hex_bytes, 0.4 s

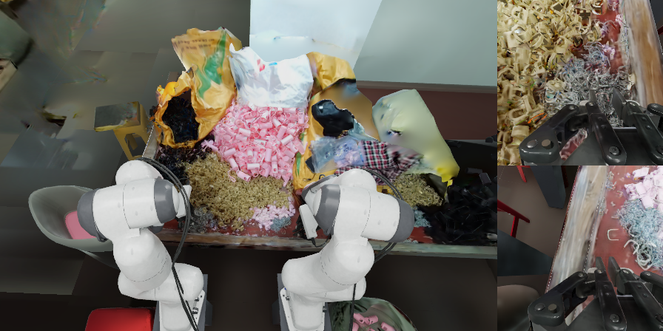R 245 1213 402, -50 86 -8, -18 -1 98, 12. L -224 1197 453, 57 82 -5, -8 -1 -100, 26. Camera 1241, 2 84 54, 100 -2 0

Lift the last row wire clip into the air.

7F67F9811800800800DBE81D7FD7C080E810800838
